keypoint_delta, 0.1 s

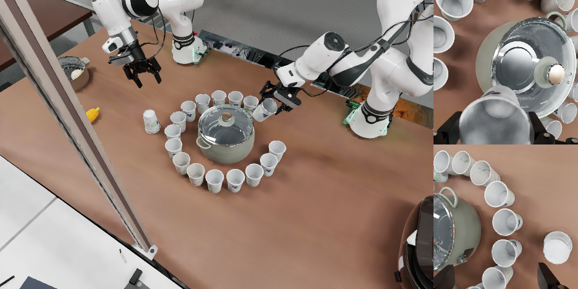R -272 799 914, 34 91 -23, -91 38 15, 89. L 195 816 803, -40 90 14, -85 -43 31, 72. Camera 1090, 0 80 61, 100 1 0

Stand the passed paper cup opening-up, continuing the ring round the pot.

R512543488453550534431491547 L499503516586550459530488492
